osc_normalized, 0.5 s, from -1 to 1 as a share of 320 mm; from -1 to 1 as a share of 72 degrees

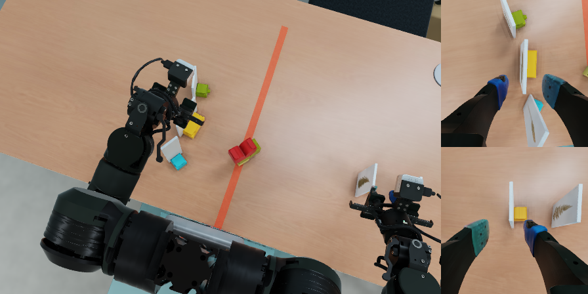R 262 -328 173, 69 9 -72, 8 -100 -4, 34. L 318 163 175, 44 -5 -89, -18 -98 -3, 34. Camera 21 -35 1050, 25 8 -96, 31 -95 0

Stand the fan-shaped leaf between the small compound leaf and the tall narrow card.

done
